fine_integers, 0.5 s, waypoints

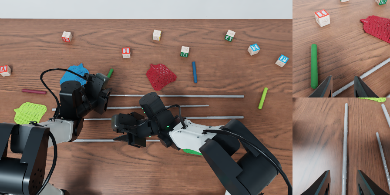R 229 94 85, -5 86 -51, 100 6 0, 30. L 395 141 81, 72 -47 -51, -53 -85 3, 26. Camera 3 -16 893, 41 2 -91, 1 -100 -2
22902,9398,8458,-15362,-16244,-8777,3047,39470,14074,8068,24099,-6657,13559,2572

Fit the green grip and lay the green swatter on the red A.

23385,8672,7459,-16162,-16335,-8682,2978,41808,17144,7566,25776,-4552,14196,2722
